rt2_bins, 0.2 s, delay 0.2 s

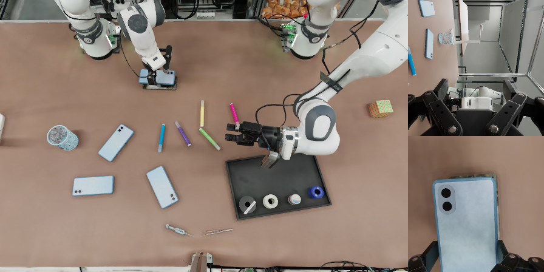R 192 -221 39, -3 -2 -100, 100 -6 -3, 77. L 568 91 289, -13 -99 0, 0 0 100, 84. Camera 861 30 1063, -34 -1 -94, -1 100 -1

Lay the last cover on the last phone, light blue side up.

0 128 128 127 129 128 128 101 128 128 128 128 128 128 0
